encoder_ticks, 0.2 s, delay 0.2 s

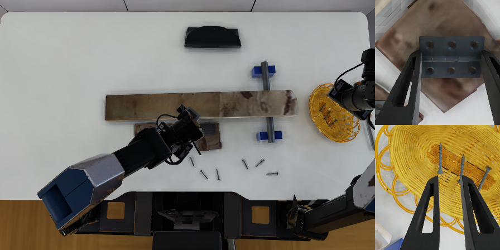R joints -11 112 -90 58 -4 24, 334 -406 98, 17 -12 -98, -59 -81 0, 18. L joints -54 116 -75 35 5 -16, 229 37 19, 20 -15 -97, -61 -79 0, 45. Camera 151 2 840, 14 1 -99, 3 -100 0
1924,3321,1021,2713,2006,2325,18,1431,3369,1189,2446,2105,1866,45

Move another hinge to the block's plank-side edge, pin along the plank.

1924,3321,1021,2713,2006,2325,19,1431,3361,1160,2480,2106,1865,37
